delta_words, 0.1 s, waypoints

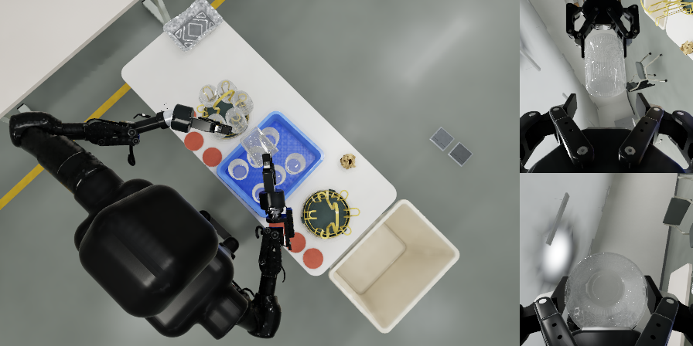R 23 966 189, -11 -28 95, 8 96 29, 80. L -84 951 251, 97 7 -24, 0 95 31, 79. Camera 1388, 0 99 13, 100 0 0

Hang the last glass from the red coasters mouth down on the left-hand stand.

R left 1 up 5 away 4 tipaway 1 tipleft 1 close 20 L right 2 up 4 near 1 tipnear 1 tipright 1 close 1
